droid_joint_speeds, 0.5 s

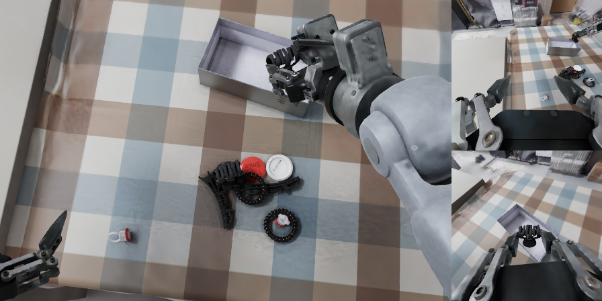R joints -46 63 -5 81 24 -36 -8, 553 -86 123, 55 38 -74, 57 -82 0, 47. L joints 112 -73 -27 -123 -9 15 -2, 297 208 201, 79 -12 -60, -15 -99 0, 88. Camera 247 -39 745, 25 4 -97, 11 -99 -1

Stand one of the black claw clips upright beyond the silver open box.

[0.53, 0.59, 0.06, -1.11, 0.05, 0.25, 0.36, 0.62, 0.00, 0.00, 0.00, 0.00, 0.00, 0.00, 0.00, 0.00]
